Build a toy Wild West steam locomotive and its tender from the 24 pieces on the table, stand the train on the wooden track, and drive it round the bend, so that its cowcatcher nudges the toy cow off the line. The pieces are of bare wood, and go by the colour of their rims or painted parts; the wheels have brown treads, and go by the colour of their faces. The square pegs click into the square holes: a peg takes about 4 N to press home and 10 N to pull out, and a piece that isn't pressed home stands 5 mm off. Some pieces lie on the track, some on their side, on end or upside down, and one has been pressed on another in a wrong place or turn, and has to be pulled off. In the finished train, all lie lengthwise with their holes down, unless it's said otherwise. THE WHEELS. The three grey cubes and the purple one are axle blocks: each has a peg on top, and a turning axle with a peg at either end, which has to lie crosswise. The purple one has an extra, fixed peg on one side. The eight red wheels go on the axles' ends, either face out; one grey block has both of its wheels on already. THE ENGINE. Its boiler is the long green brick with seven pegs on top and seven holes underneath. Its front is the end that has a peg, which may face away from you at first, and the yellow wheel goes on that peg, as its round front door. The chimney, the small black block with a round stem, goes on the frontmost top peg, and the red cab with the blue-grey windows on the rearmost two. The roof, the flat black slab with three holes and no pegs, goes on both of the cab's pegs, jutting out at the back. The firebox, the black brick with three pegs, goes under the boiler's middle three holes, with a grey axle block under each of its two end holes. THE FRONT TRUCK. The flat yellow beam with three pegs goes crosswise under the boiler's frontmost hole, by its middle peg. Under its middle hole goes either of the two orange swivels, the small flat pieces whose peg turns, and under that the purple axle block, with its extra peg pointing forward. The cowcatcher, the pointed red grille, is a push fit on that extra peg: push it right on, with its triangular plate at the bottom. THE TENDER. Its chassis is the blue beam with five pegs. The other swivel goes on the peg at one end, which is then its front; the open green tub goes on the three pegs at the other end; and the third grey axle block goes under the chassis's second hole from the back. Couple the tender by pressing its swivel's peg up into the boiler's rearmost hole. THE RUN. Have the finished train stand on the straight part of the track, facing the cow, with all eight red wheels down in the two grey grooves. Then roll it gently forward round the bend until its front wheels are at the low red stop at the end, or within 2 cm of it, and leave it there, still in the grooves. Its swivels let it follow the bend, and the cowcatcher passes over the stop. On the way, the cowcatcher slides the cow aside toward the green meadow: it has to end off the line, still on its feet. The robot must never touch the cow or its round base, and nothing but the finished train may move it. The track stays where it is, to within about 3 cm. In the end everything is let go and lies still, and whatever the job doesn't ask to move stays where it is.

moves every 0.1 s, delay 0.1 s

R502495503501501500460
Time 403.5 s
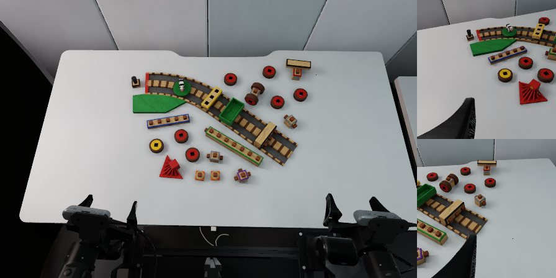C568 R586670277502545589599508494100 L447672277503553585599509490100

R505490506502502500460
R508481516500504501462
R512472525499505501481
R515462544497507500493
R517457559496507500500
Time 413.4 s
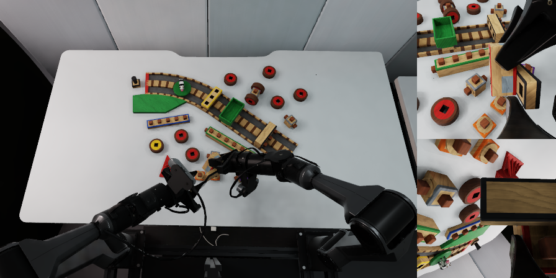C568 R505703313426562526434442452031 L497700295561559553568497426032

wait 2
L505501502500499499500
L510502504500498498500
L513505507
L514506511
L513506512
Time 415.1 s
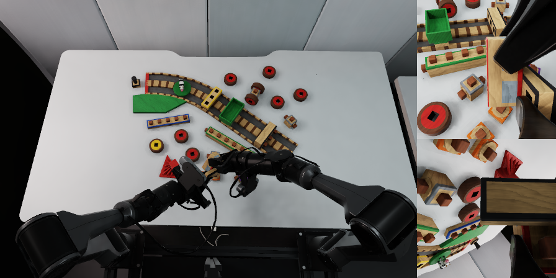C568 R505703313426562526434442452031 L503708298560560553569496428015

L504495503501500498486
L503495503
L502495502
L502495502
L502496502
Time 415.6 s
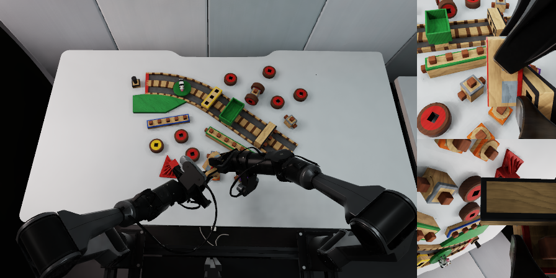C568 R505703313426562527434442452031 L503708298560560553569496428015

L502496501
R499501498 L502496501
R499501498 L501497502
L502497501
L502497501
L501497501
L501497501
L501497501
L501497501
L501497501
L501498501
L501498501
L501498501
L501498501
L501498501
L501498501
L501498501
L501498501
L501498501
R499495506501503502490 L506497496501504500490
R499490514501506503490 L510496490503508501490
R499487519502508504490 L514496486503511501490
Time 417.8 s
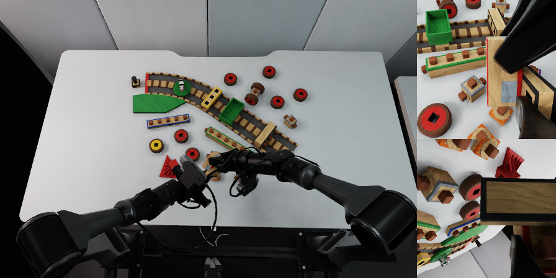C568 R505703314426562528434442454031 L503707299560560553569496427015

R499483524503509504490 L517495481504513500490
R499481526503509504490 L518494480502514498490
R499480528503509505490 L518492479501515495490
R499479528504509505490 L518494478504517499490
R502487520503507502490 L502509482505512507490
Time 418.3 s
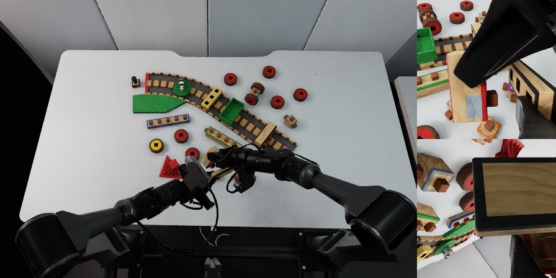C568 R503699318425558532434438458031 L511700295573550547557495418015

R507494517503506499490 L492524486501501513490
R508495518504505499490 L492527489498494513490
R510496518504506499490 L488527491494495511490
R510496518504505498490 L483528492492500510490
R510497517504505498490 L483530489491503510490
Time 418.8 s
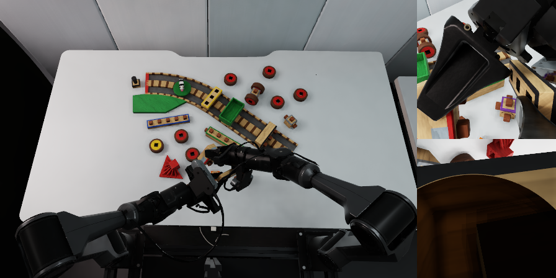C568 R503698318424556533435436459031 L513698294572547551557500418015

R510498517504504497490 L483530488492503510490
R510498517504504497490 L483530489493501511490
R508498514503503498490 L483530491494500511490
R507499509502503499490 L483530491494500511490
R504499505 L483530491494500511490
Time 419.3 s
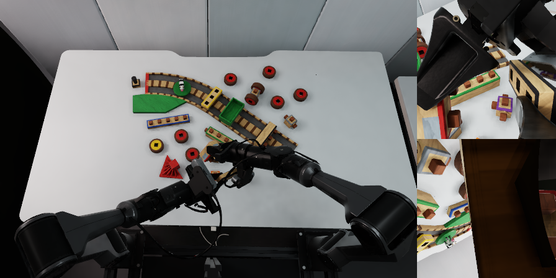C568 R504698321426557537432439460031 L513699294574548548555499416015

R502499502 L485527492494499510490
L489521493495500508490
L494513496498500505490
L497507498
L499503500
